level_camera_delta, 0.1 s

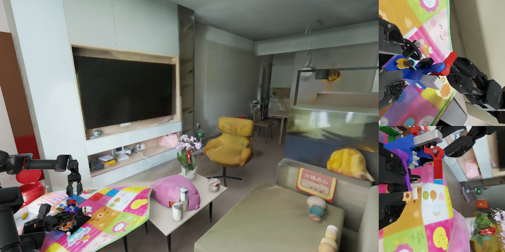R -778 843 971, 27 33 90, 94 12 -33, 15. L -839 807 1122, 32 69 -65, -90 1 -44, 25. Camera 1021, 0 24 97, 100 0 0

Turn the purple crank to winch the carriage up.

R500508500499500500485 L500500500500500500499
